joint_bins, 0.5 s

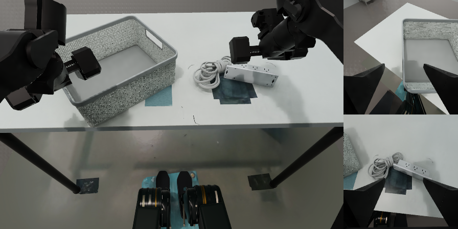R joints 4 116 116 -57 -2 -2, 510 -212 141, 53 6 -84, 11 -99 -1, 86. L joints -3 90 85 -50 -24 -32, 402 295 163, 54 37 -75, 58 -81 2, 86. Camera 44 26 524, 58 0 -81, -1 -100 0

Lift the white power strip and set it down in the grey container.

94 191 180 147 115 142 255 128 128 128 128 128 128 255
